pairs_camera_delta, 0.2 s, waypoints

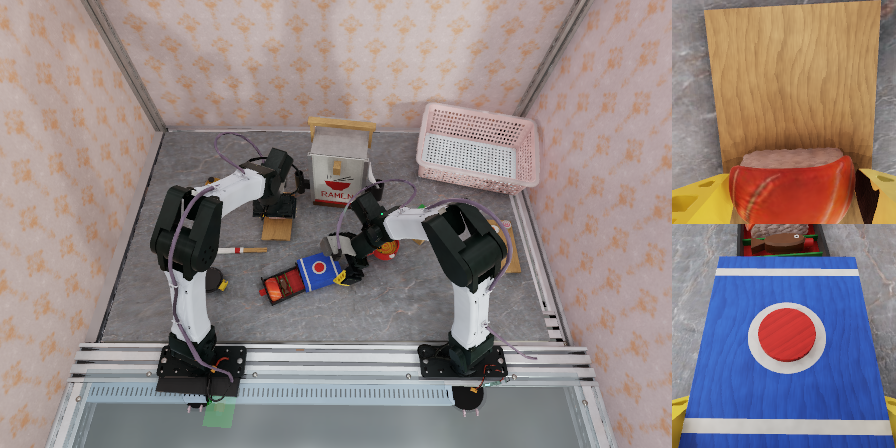R -9 111 992, -73 54 42, -33 -81 48, 78. L -168 -32 1063, 0 28 96, 100 3 -1, 60. Camera 939, 1 -50 -86

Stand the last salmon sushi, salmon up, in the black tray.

R: position x=+0 y=+0 z=+0 rotation rx=+0.1 ry=+0.1 rz=+0.0 grip=-9 | L: position x=+13 y=-11 z=-36 rotation rx=+2.5 ry=+4.8 rz=+5.2 grip=-4
